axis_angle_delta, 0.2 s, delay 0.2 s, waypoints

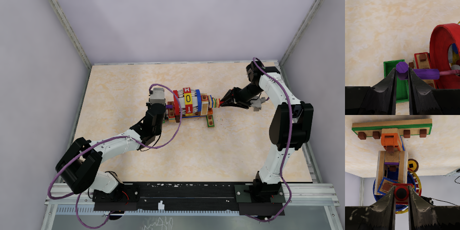R 372 -176 142, 1 49 -87, -100 5 1, 17. L 361 117 157, 96 -4 -27, -4 -100 0, 16. Camera -157 25 959, 50 4 -87, 1 -100 -4

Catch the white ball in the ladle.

right position: -0.1 0.3 0.2; rotation: 0.93 0.00 -0.36 0.8; gripper: 0.4
left position: -0.2 -0.2 -0.1; rotation: 0.14 0.57 -0.81 1.2; gripper: 0.1
